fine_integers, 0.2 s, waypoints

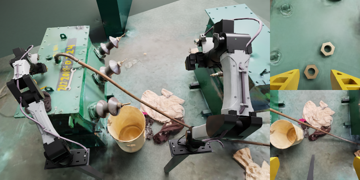R 270 -352 309, 47 -1 -88, 0 -100 1, 94. L 582 562 33, 54 7 -84, 15 -99 2, 39. Camera -193 -22 836, 56 -4 -83, -9 -100 -2
26959,-35160,30857,30355,-10,7652,9400,58170,56166,3304,-29807,-2303,-8772,3915

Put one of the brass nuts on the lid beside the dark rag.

26962,-35159,30865,30352,-8,7657,9400,58465,56980,4443,-29571,-2372,-9112,3826
